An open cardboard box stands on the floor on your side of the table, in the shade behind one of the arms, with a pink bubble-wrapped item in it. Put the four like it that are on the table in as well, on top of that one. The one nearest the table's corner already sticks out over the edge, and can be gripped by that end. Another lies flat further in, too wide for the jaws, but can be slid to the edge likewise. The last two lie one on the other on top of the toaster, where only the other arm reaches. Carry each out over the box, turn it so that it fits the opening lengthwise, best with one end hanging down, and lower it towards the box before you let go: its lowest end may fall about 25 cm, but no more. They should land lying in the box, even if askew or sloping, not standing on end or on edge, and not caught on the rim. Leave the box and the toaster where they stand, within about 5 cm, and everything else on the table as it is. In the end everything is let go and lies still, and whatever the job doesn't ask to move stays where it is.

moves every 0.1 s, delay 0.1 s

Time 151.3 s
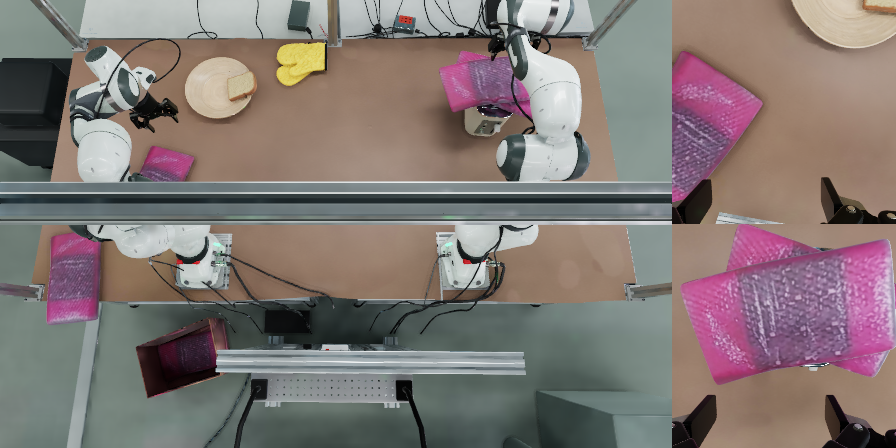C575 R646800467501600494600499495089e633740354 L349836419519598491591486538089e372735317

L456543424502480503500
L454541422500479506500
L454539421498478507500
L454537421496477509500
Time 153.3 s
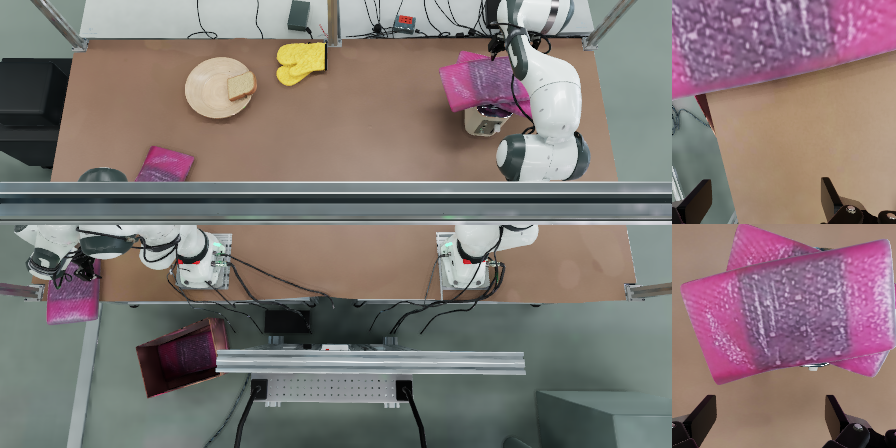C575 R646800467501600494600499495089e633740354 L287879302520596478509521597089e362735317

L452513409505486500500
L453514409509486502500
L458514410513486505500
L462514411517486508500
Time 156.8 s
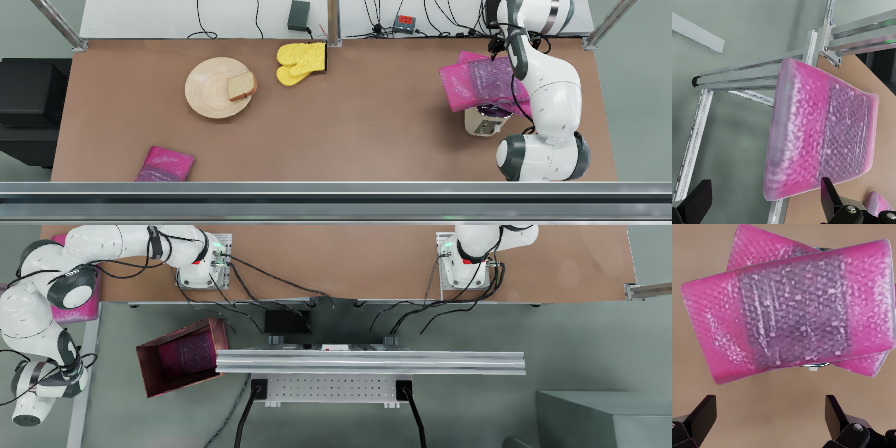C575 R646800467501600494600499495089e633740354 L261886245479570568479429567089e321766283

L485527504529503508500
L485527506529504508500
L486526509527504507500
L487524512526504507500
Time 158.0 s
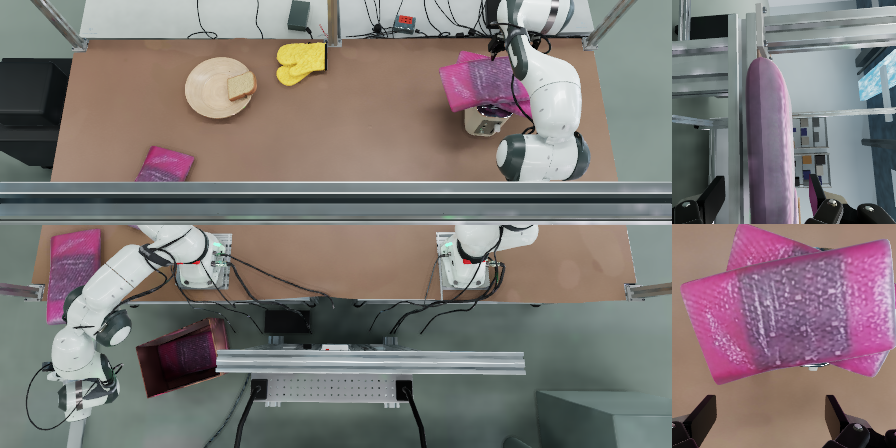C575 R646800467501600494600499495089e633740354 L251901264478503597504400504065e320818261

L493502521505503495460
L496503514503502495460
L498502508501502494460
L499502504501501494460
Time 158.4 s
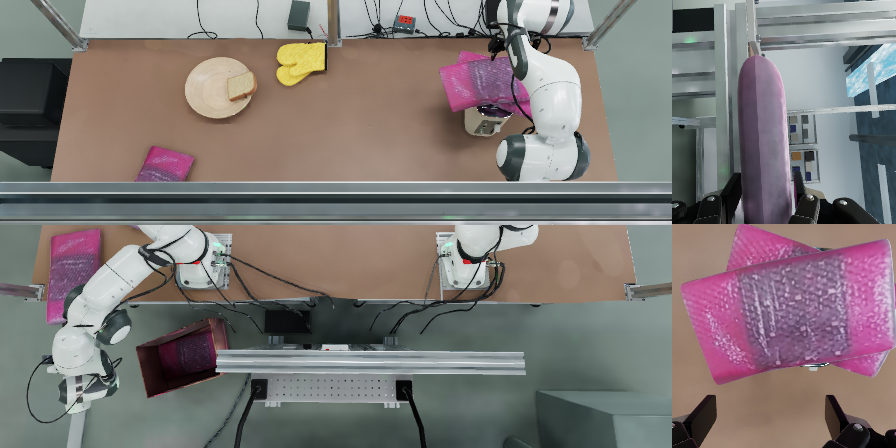C575 R646800467501600494600499495089e633740354 L249901268479498598505400500034e319820261

L499503503500501494466
L500502504500501494468
L500502504500501495468
L500502504500501496468
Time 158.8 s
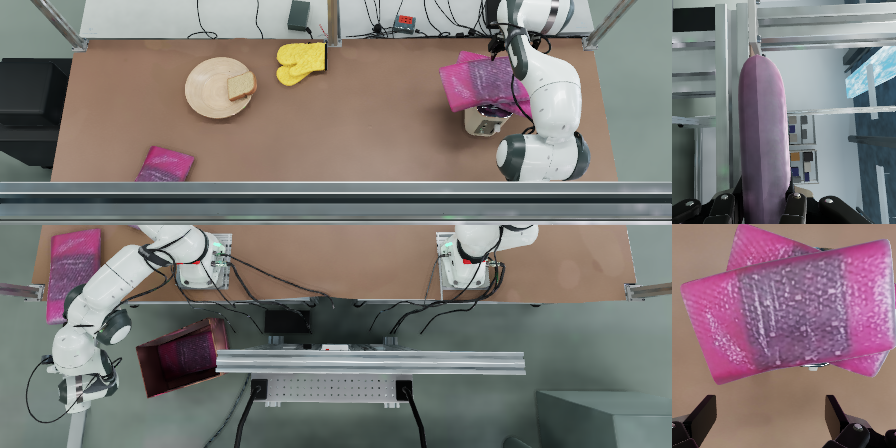C575 R646800467501600494600499495089e633740354 L249901268479499598503400499032e319820262

L504493499499501497490
L508484493
L516472484498499498490
L524461475497498498490
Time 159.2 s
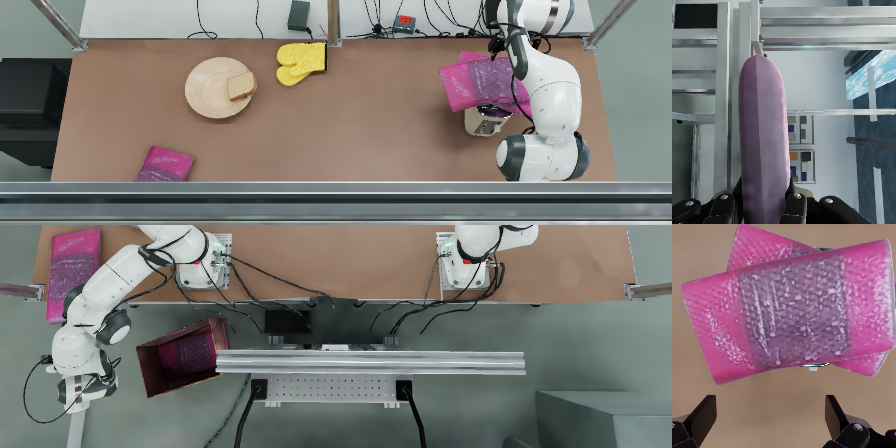C575 R646800467501600494600499495089e633740354 L249900268480499598500400499032e319819261

L535449464496496498490
L544441457497494498490
L553438449496490498490
L558439445496486498490
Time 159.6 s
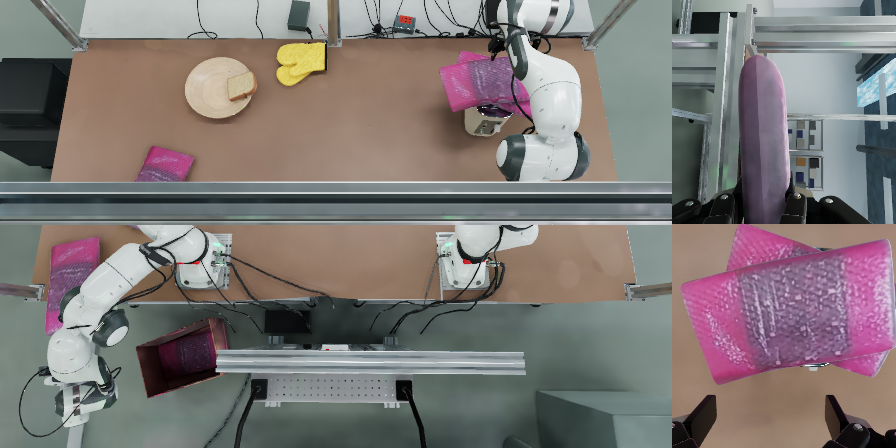C575 R646800467501600494600499495089e633740354 L257890254474507596496400506032e324808259

L559444441495482497490
L558448439494479497490
L551454437492475498490e530441503
L543459434490471499490e525445508
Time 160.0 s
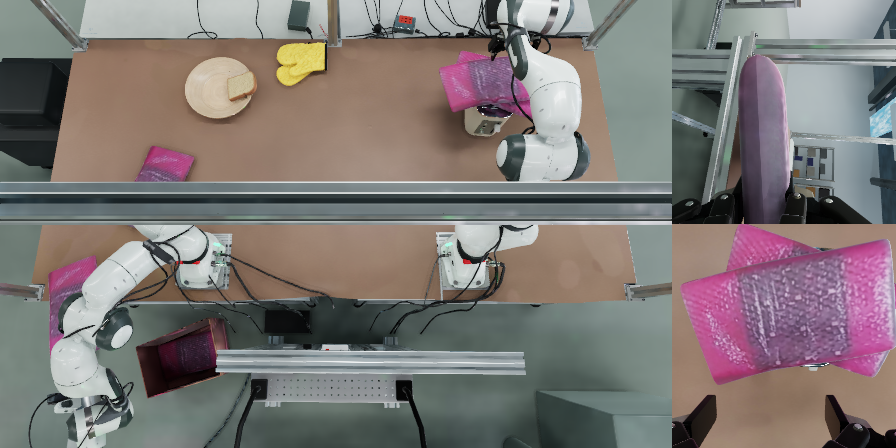C575 R646800467501600494600499495089e633740354 L274878233457516589489401512032e333795256

L530467435488469500490
L522475437486468500490
L513489444485467500490
L508500449486466501490
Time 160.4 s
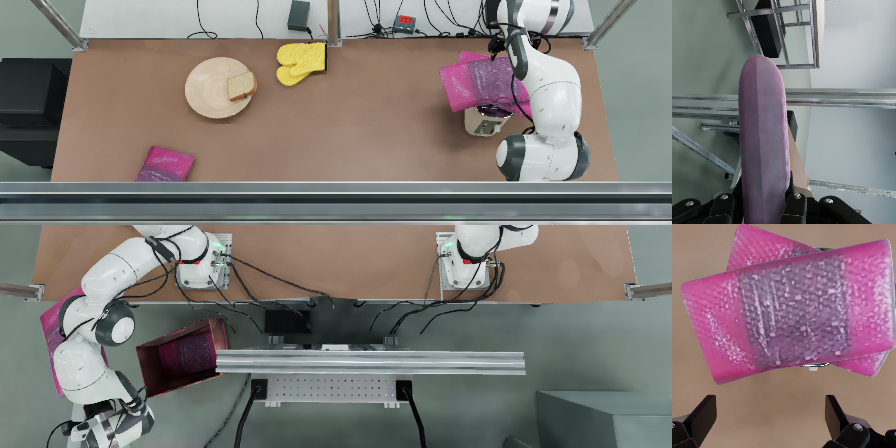C575 R646800467501600494600499495089e633740354 L282874213436528572481404520032e338785256

L507517458487465501490e497467519
L507530466486465501490e491474519
L510545477485467499490
L511554485483468497490
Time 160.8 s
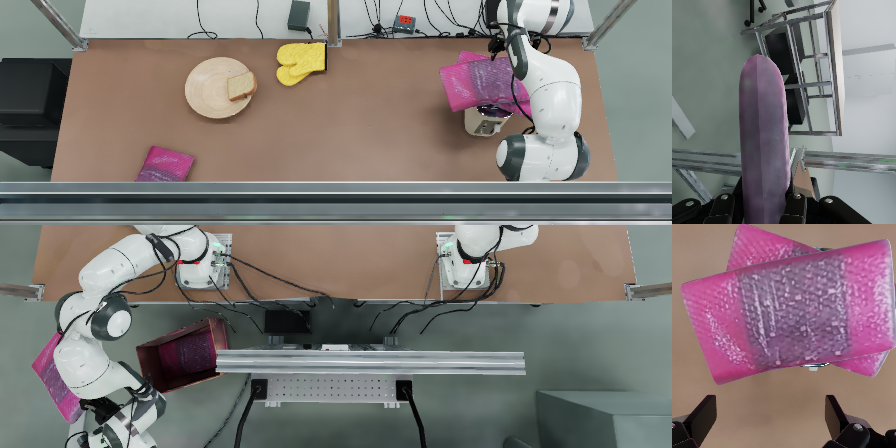C575 R646800467501600494600499495089e633740354 L283882196417537541470408523032e339780259

L513559496484469494490
L515561504485470492490
L516560514488472489490
L515558521491473487490
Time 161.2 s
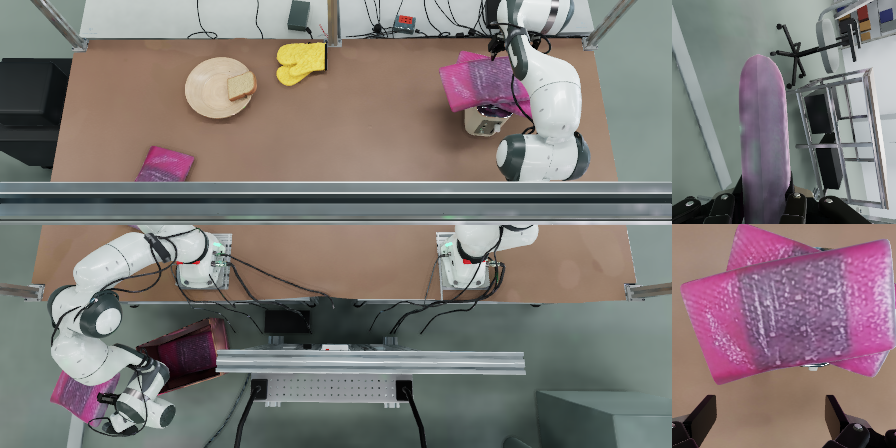C575 R646800467501600494600499495089e633740354 L287905191413549507454414523032e332779263

L516552527494474484490
L517547529497475482490
L519540532501478480490
L520535533504480478490
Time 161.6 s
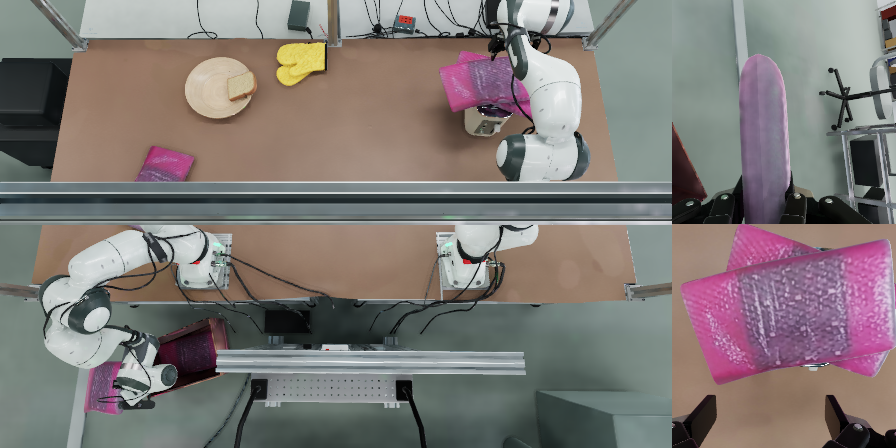C575 R646800467501600494600499495089e633740354 L291928198427565479432427505032e324780268

L521529532507484478490
L521525530510485479490
L519518525511488482490
L519514520511489484490e486502513
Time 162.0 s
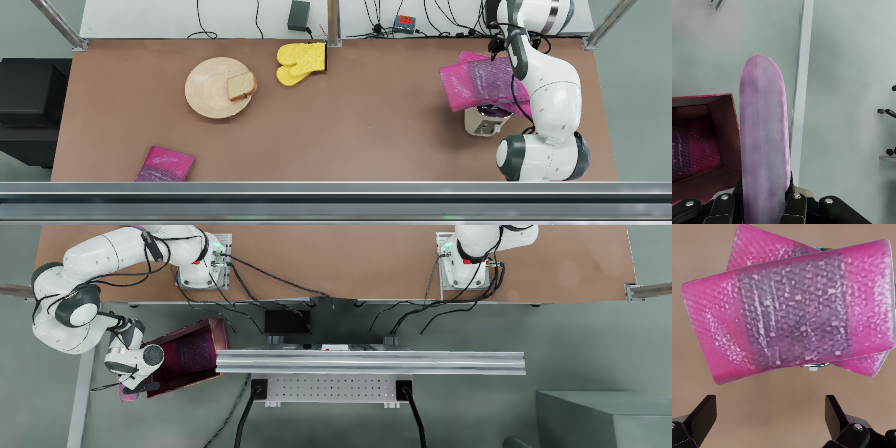C575 R646800467501600494600499495089e633740354 L297938208448582476418444485032e317780274

L516510514509492487490e491502509
L514508510508494489490
L510504504505498493490
L507500501502501495490
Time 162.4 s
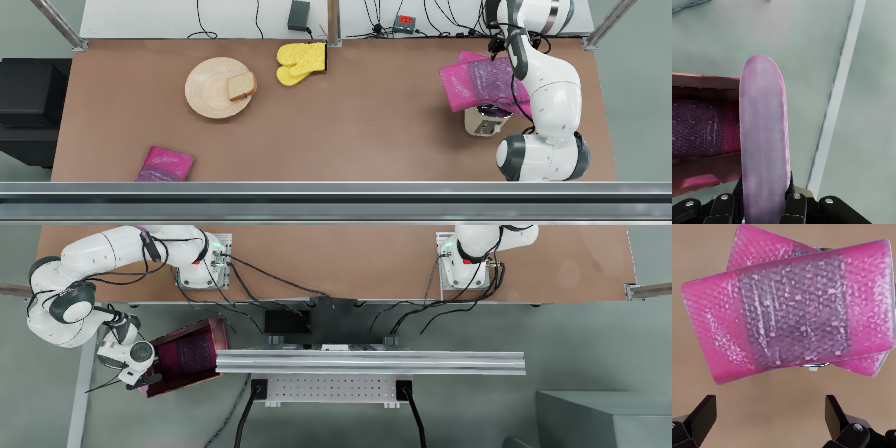C575 R646800467501600494600499495089e633740354 L300942213459589479415455472032e314781277

L505497498501502497490
L504496498500503498490
L503496498500503498490
L503496498499503498490
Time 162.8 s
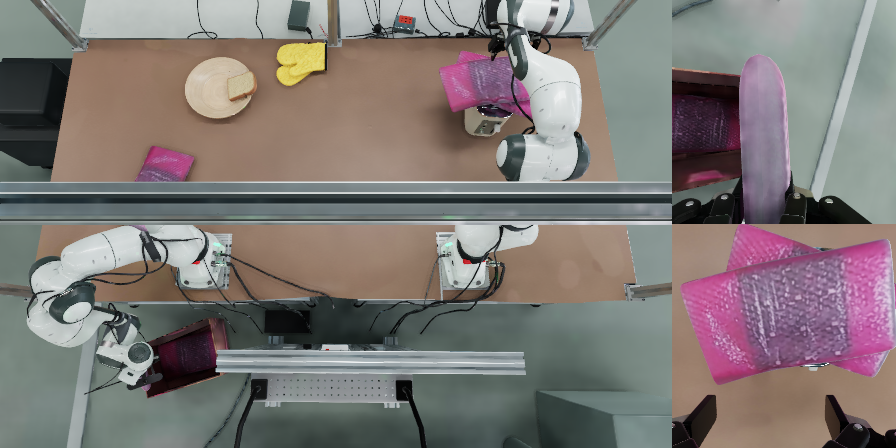C575 R646800467501600494600499495089e633740354 L301942213461590481415457471032e313782277

L503496498499503499490
L502496499
L501496499
L501496499
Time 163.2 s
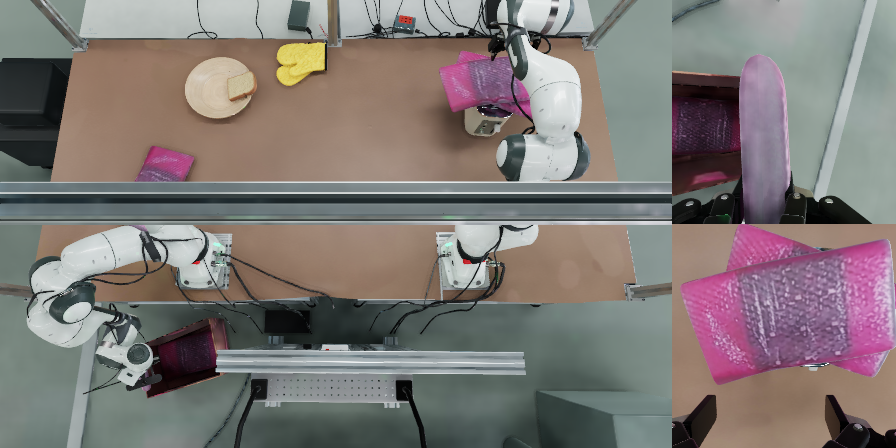C575 R646800467501600494600499495089e633740354 L302942213462591481414458472032e313782277

L500496500
L499496500
L498496501
L498496501
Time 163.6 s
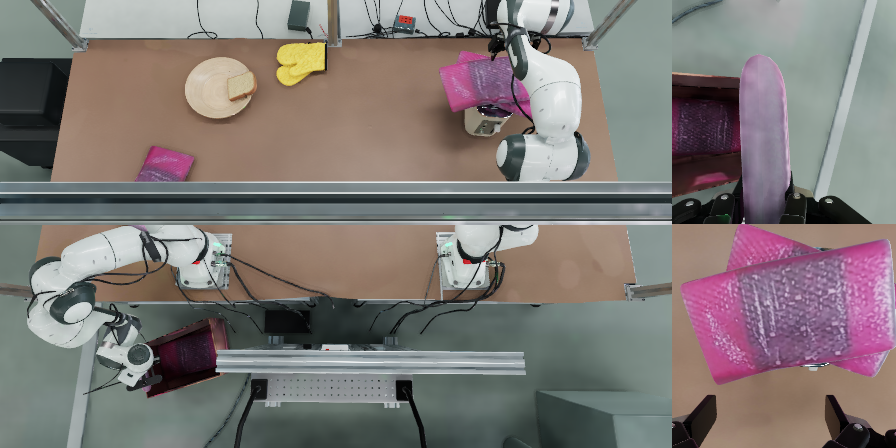C575 R646800467501600494600499495089e633740354 L302942212462591481413458473032e314782276

L499497502
L500498502
L501499503
L501500503
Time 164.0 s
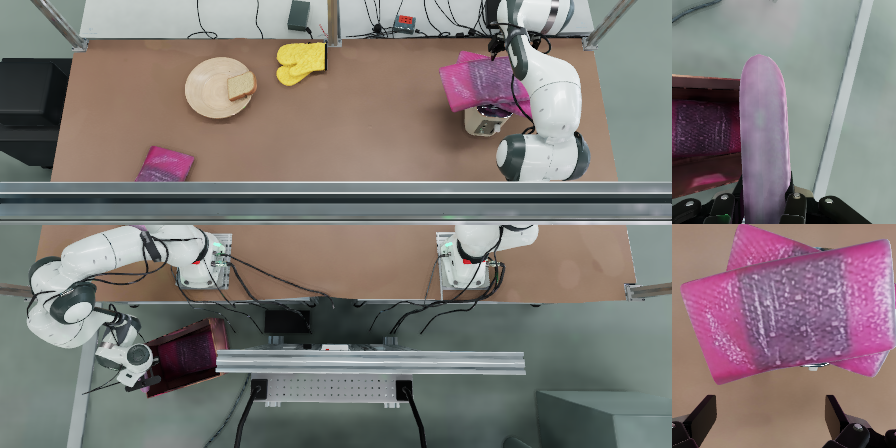C575 R646800467501600494600499495089e633740354 L301941212462590481413457474032e314781276

L501500503
L500500502
hold
hold
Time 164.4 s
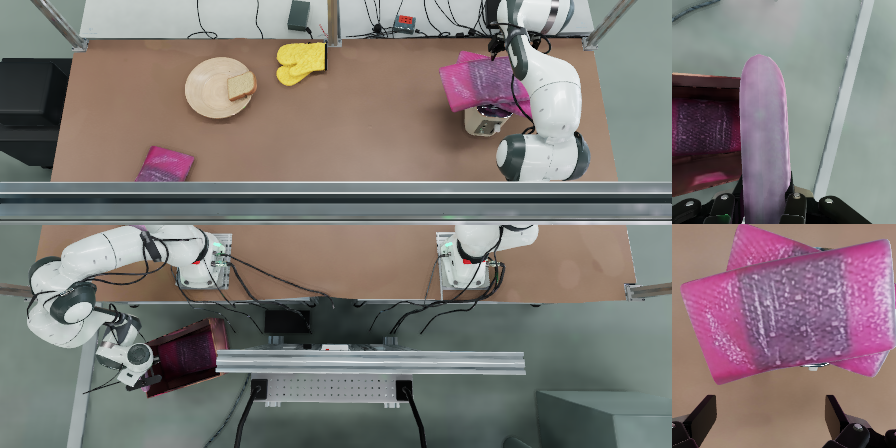C575 R646800467501600494600499495089e633740354 L302941213462590481413458473032e314781276

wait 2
L500512499
L499524498501499500490
L499543496
L499560493501499501490
L499579488501500501490
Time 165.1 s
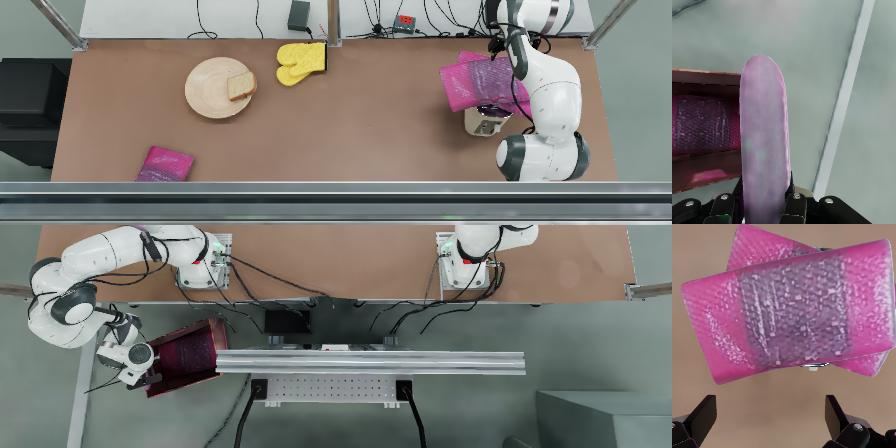C575 R646800467501600494600499495089e633740354 L301945214460590482414457472032e314786275

L500592486
L500599484501500500490e487599485
L500602484501500500490e492604489
L499597486
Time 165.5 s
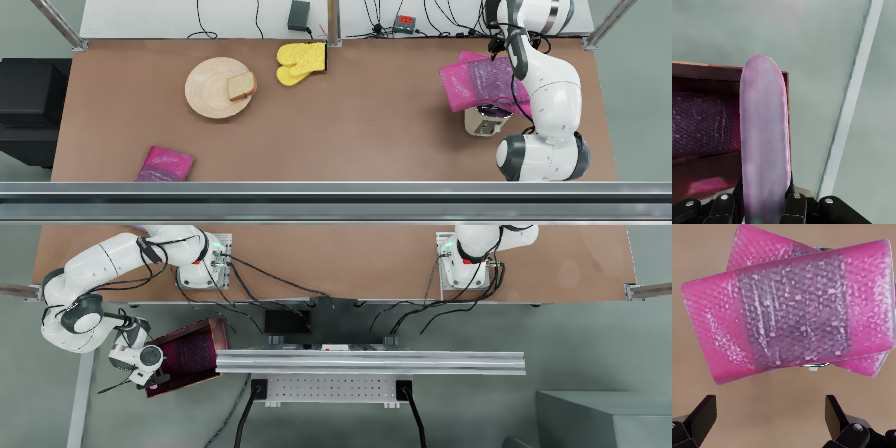C575 R646800467501600494600499495089e633740354 L301967212459590484414456473032e312804270

L499591487502499500490
L498581488502498500490
L497573490502497501490
L498563492502498501490
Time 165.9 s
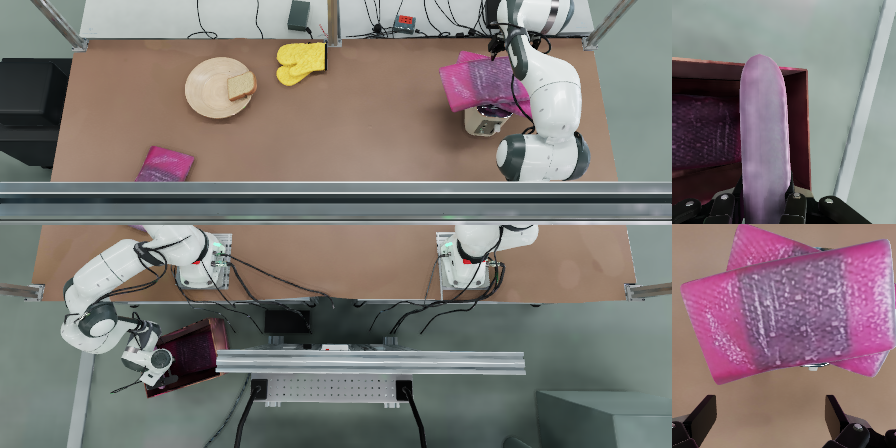C575 R646800467501600494600499495089e633740354 L301987209458590485414456473032e312824268

L499556495502498500490
L501543498502498500540
L502532501502498499540e515531497
L502523502502499499540e512521497
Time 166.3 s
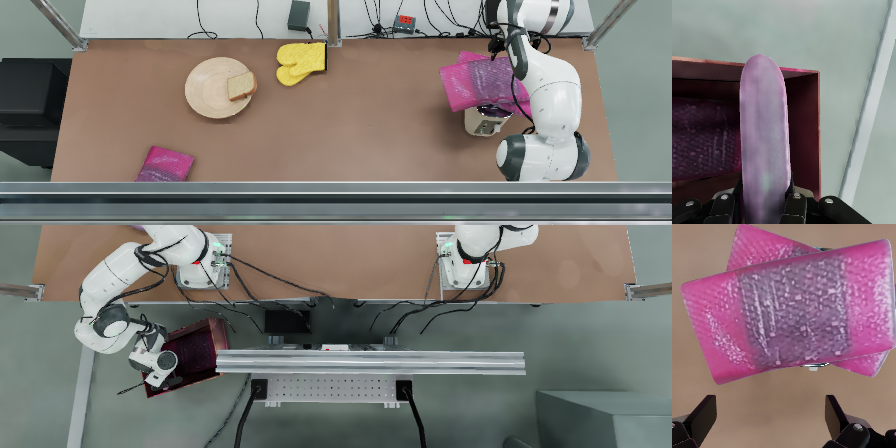C575 R646800467501600494600499495089e633740354 L300996207457589485415455473036e315835268

L502518503502499498540
L504516505502499498535
L505517509502500498521
L506517511502500498509
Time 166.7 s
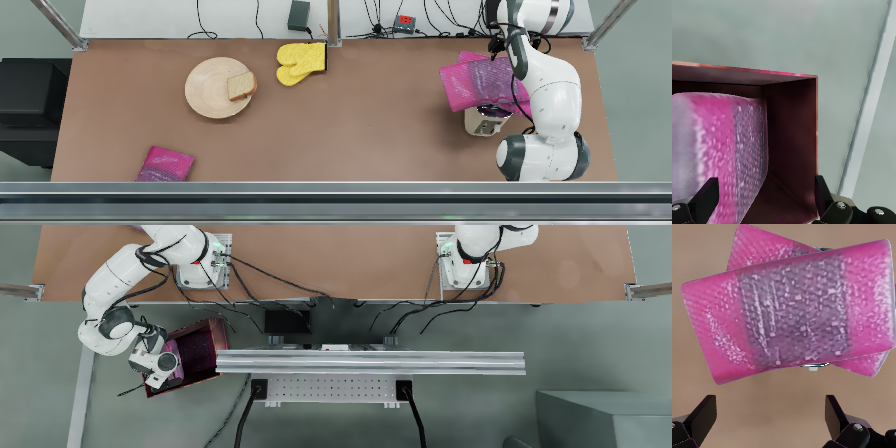C575 R646800467501600494600499495089e633740354 L299997205457589484416454472088e317837267

L505516509502500498500
L504511505
L502505500
L500500498
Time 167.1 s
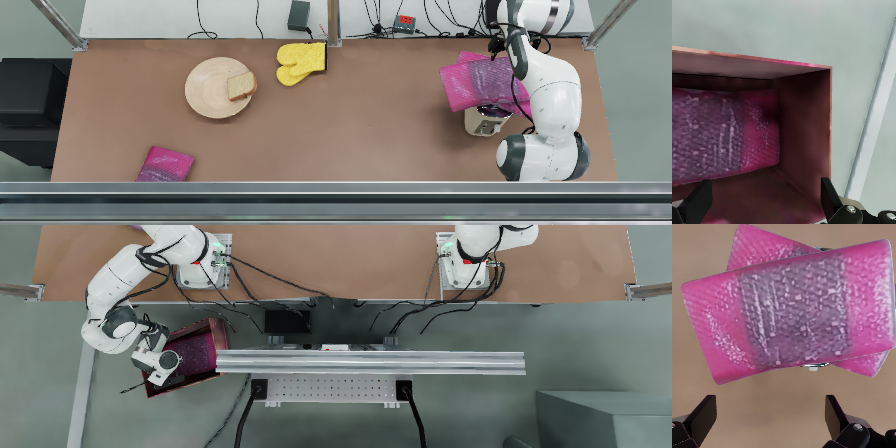C575 R646800467501600494600499495089e633740354 L300999208458590486415456471088e318840267

L499497497
L500496498
L501497499
L502497500
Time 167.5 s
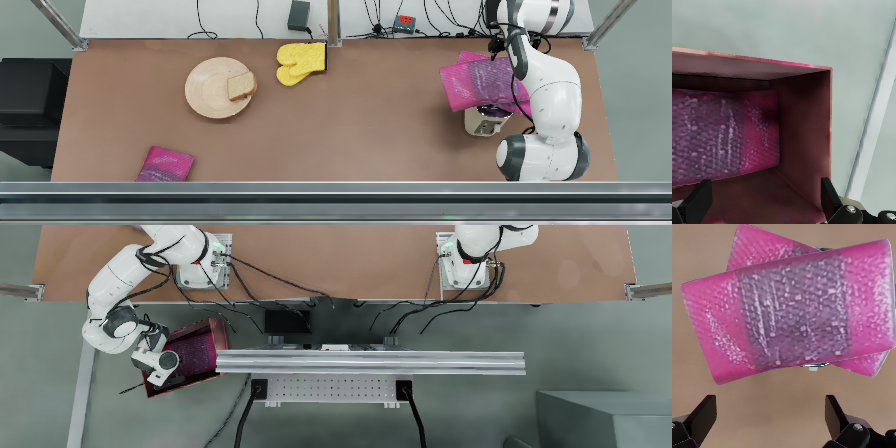C575 R646800467501600494600499495089e633740354 L300999208458590486415456471088e318841267

L502497500
L501497501
L500498502
L500498502
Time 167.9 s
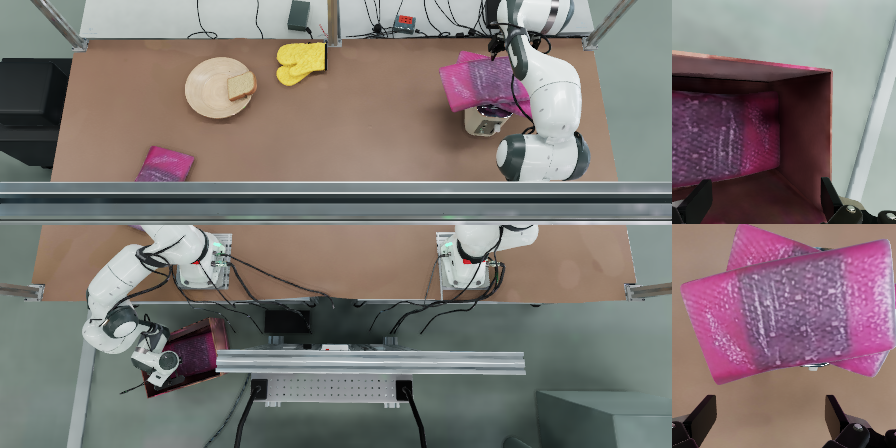C575 R646800467501600494600499495089e633740354 L300999207458590486415456471088e318840267

L500498502
L500498502
L499485502
L499473502
L498455503
L497441503
L495426505
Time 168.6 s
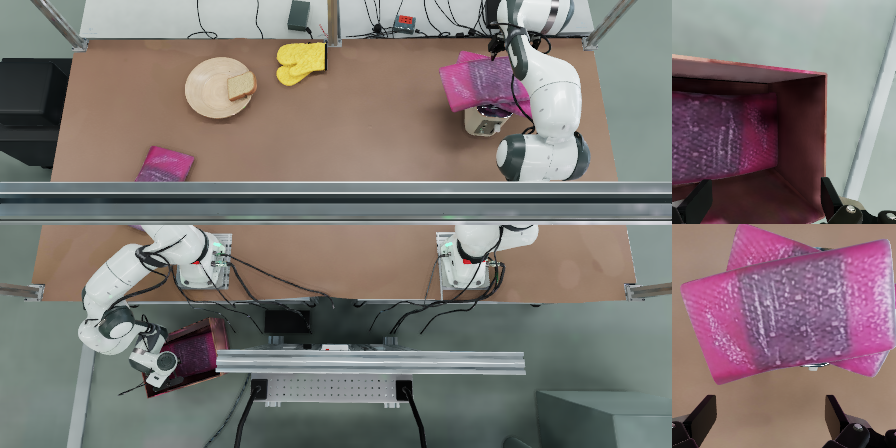C575 R646800467501600494600499495089e633740354 L300994206459590485415457470088e316832267

L494415507
L492406512502502500500
L490401516503503500500
L486399523504503499500
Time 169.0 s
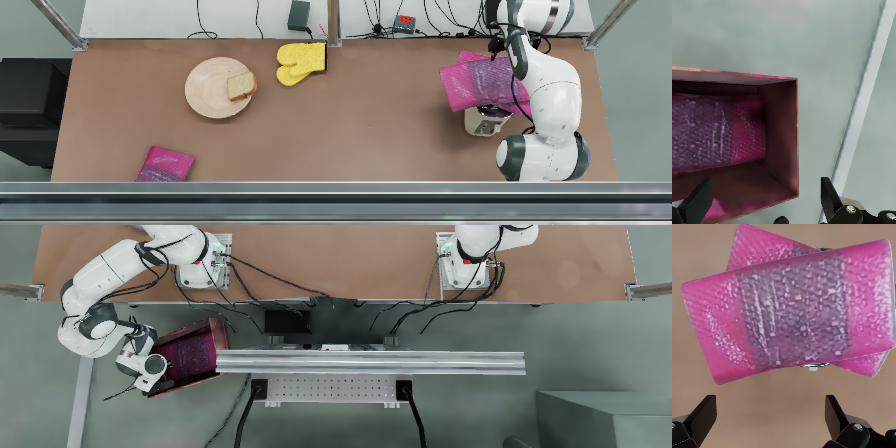C575 R646800467501600494600499495089e633740354 L298975206459590486415457471088e313813267

L484399528505504498500
L480403537507505496500
L478407543508506495500
L475413551508507494500e507420552
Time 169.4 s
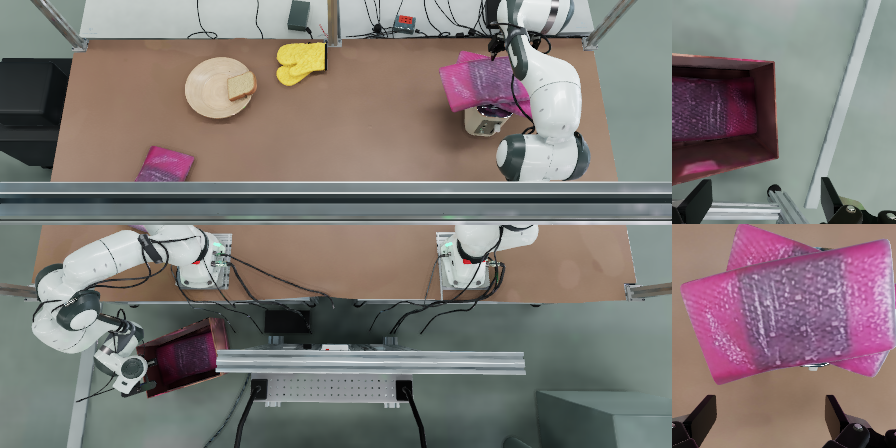C575 R646800467501600494600499495089e633740354 L292947213461592494412461472088e313787274

L475418556508508494500e510426556
L474424562508508493500
L471428566508509494500
L469430567508508495500
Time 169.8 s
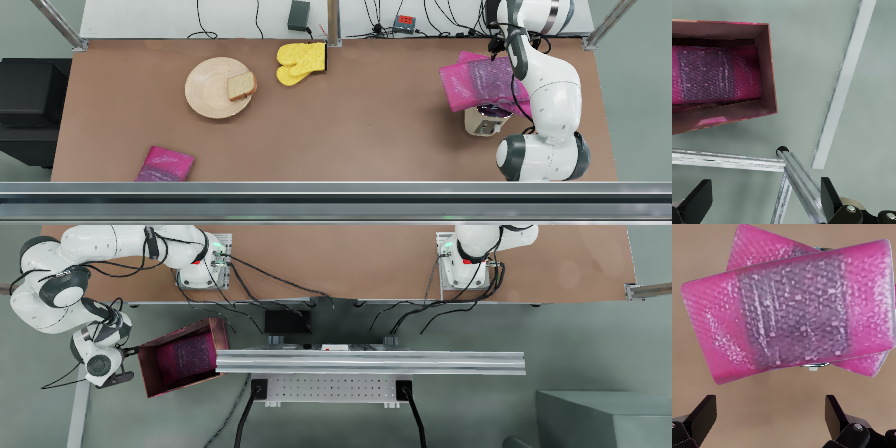C575 R646800467501600494600499495089e633740354 L284924230469595506407471476088e316767289

L467431566508508496500
L467434565507507496500
L466437565506507496500
L469446569505508495500
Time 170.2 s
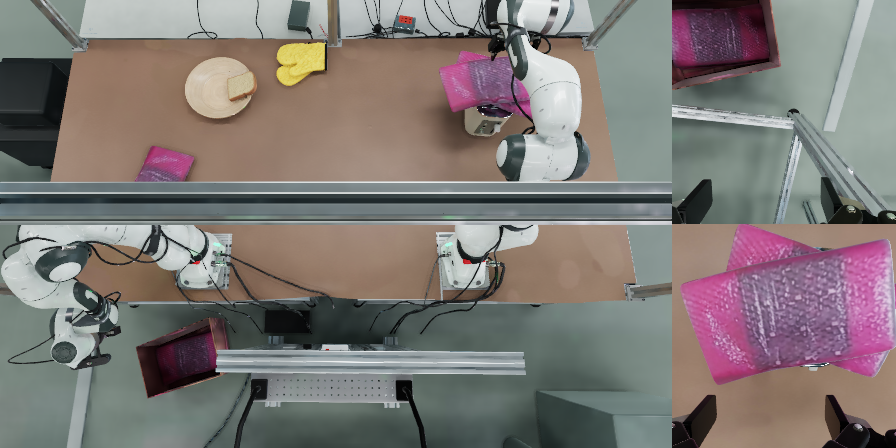C575 R646800467501600494600499495089e633740354 L275907252478596518404481481088e322752304

L471453572504508495500
L474463577503509494500
L477469580502509493500
L479475582500508493500
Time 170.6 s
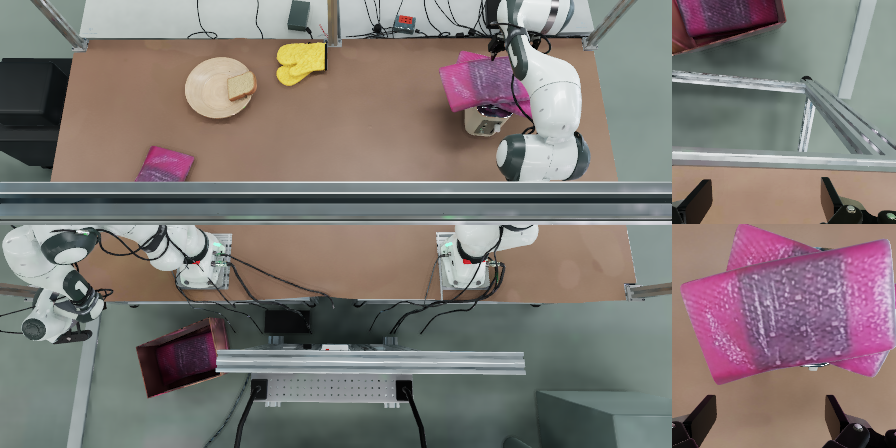C575 R646800467501600494600499495089e633740354 L268895280490596526401493490088e332744316

L479478583499508493500
L480480585498507494500
L481482587498507494500
L482483587497507494500
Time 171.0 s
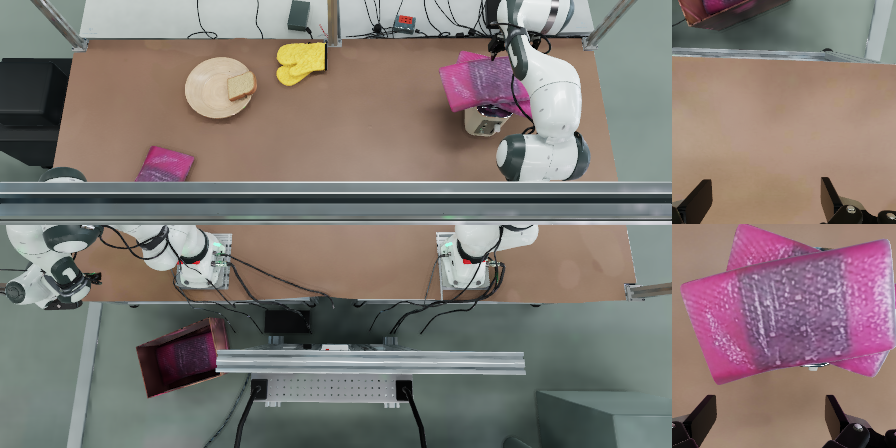C575 R646800467501600494600499495089e633740354 L266891308504597526400504498088e337741323

L483483587497507494500
L485484586496507495500
L486484586496507495500
L492486585495507497500
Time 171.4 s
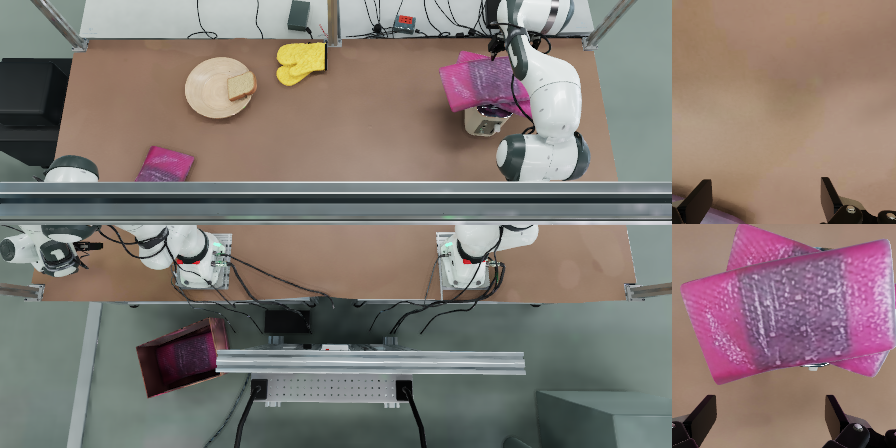C575 R646800467501600494600499495089e633740354 L267890333514597522401513504088e339740329

L497488585495507498500
L505490585495506500500
L511490586495506500500
L515489587494506502500
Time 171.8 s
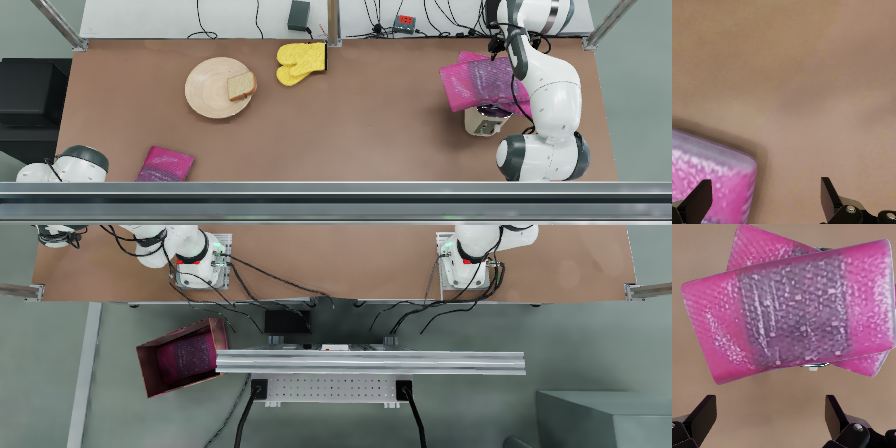C575 R646800467501600494600499495089e633740354 L272889359521597515402519510088e340740336

L517487588494506503500
L520487588495505505500
L521487589496505506500
L525488587497505508500
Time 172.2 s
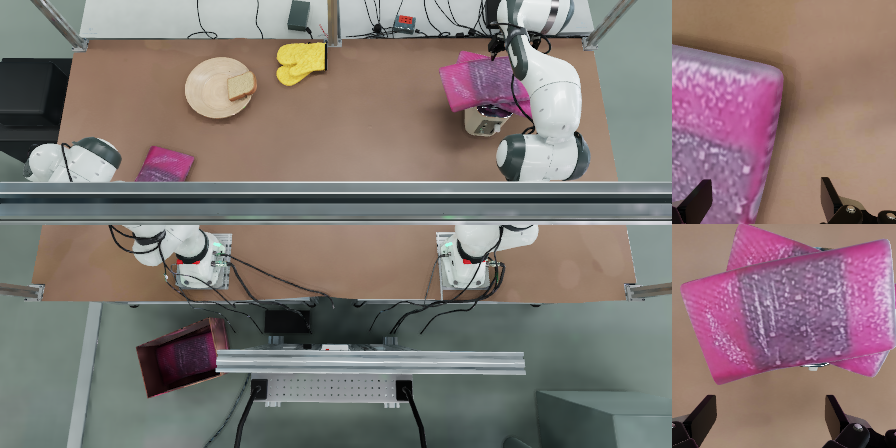C575 R646800467501600494600499495089e633740354 L284888384523597506403522515088e344740342

L528490586498505509500
L534493584499505509500
L539494583500505510500
L543497581501505510500
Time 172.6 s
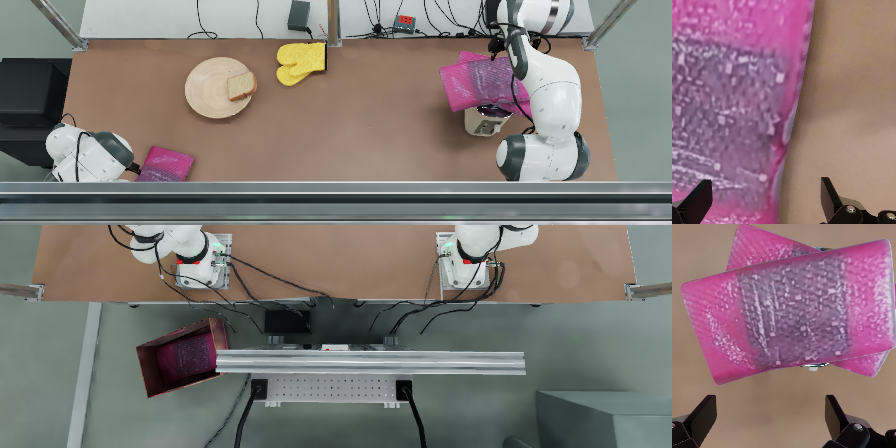C575 R646800467501600494600499495089e633740354 L299887407517598499403517519088e349740348

L545500580502505510500
L544507576503505509500e513509533
L541513573503504509500e510513538
L533518567503504508500
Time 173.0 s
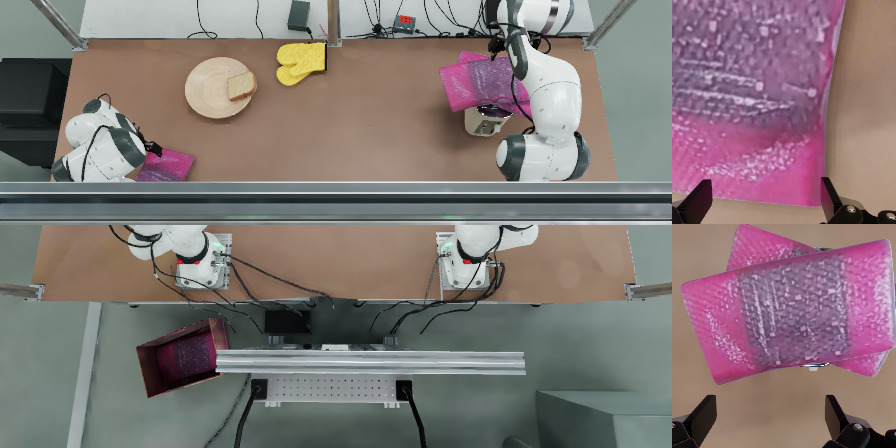C575 R646800467501600494600499495089e633740354 L317888425509600498403510524088e354740353

L526521562503503508500
L516520555503503507500
L510518550503502506500
L501512541503501504500
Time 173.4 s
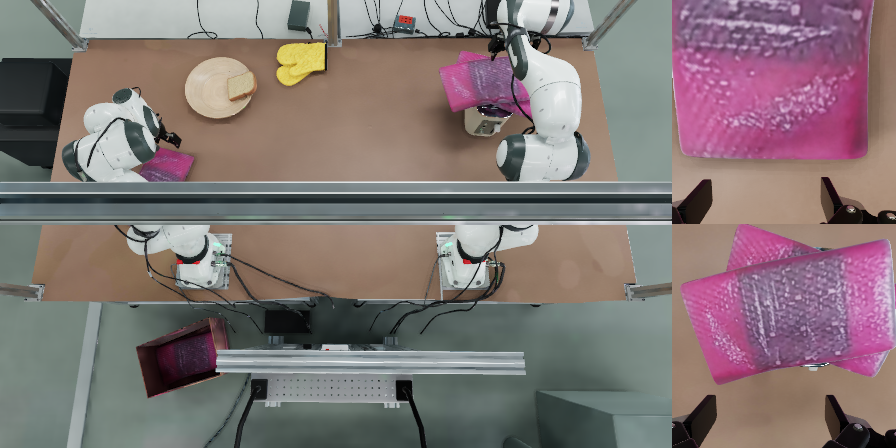C575 R646800467501600494600499495089e633740354 L331894438502600497404503528088e357743361

L495506533503500503500
L489502527504500502500
L487499523504500502500
L488499522504500501500
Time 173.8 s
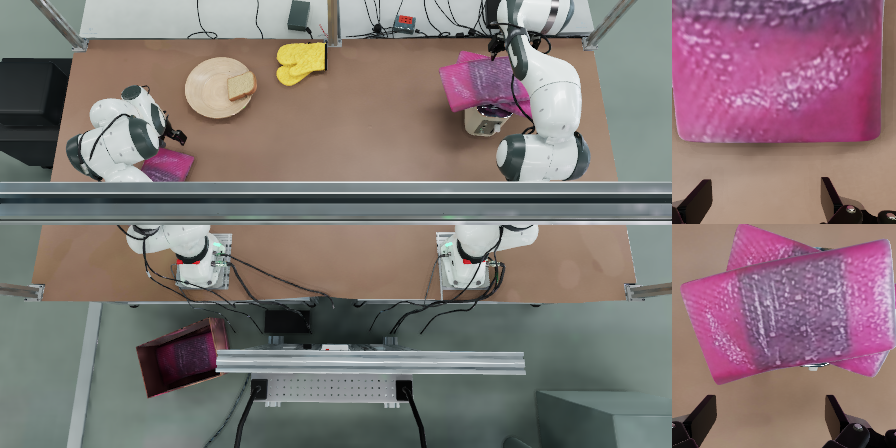C575 R646800467501600494600499495089e633740354 L333896441501600497404502528088e358745365

L488499521503500501500
L490500519
L493501513
L496503507
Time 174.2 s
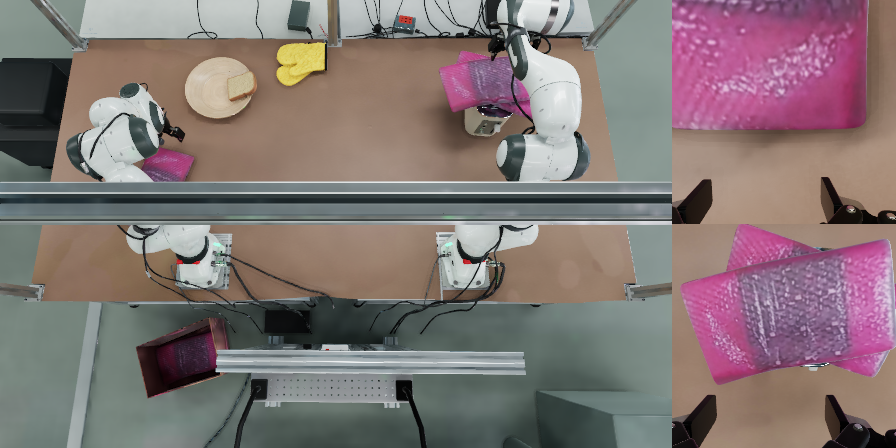C575 R646800467501600494600499495089e633740354 L330895446500600500404500528088e357746366

L499502502
hold
L501498498
L501497498
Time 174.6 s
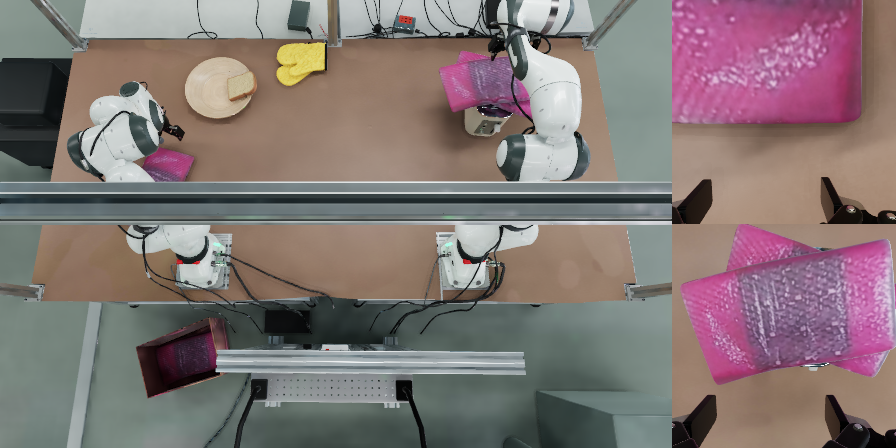C575 R646800467501600494600499495089e633740354 L329896447500600500404500527088e357747368

L501497498
L502497498
L502497499
L502497499
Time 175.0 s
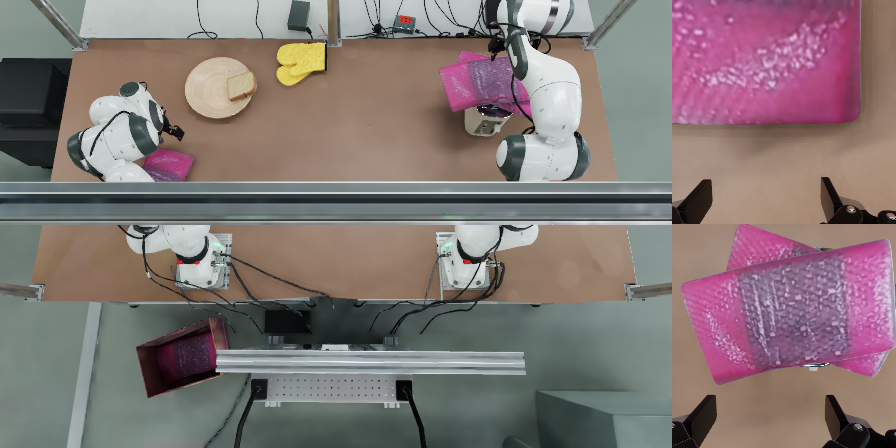C575 R646800467501600494600499495089e633740354 L329896447500600500404500528088e357747368

L502497499
L502497499
L502506498
L501515498
L500523496
L499530496
L498531494
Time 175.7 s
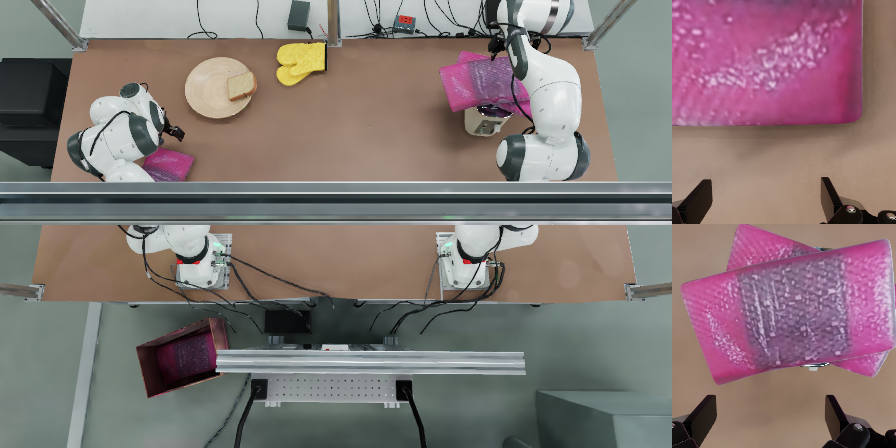C575 R646800467501600494600499495089e633740354 L329897446500600500404500528088e356747369

L498530493
L497523490
L496517487
L495511483
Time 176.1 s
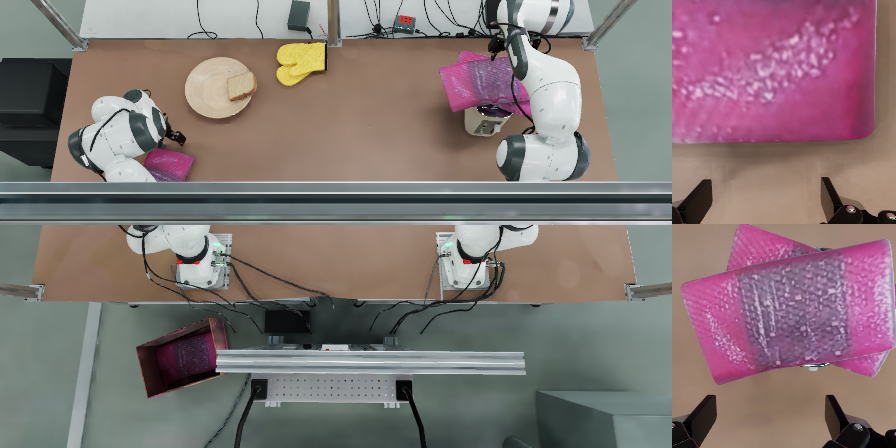C575 R646800467501600494600499495089e633740354 L328904443500600500404500529088e354750371

L495507479
L494505474
L495503470
L494500465501500500500
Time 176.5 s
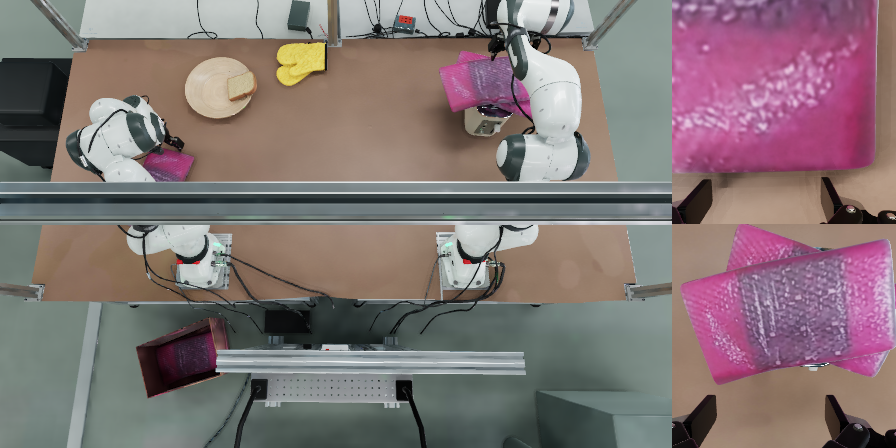C575 R646800467501600494600499495089e633740354 L326906439500600499404500529089e353749371

L494498461
L493498455500501499500
L492498452
L491498452
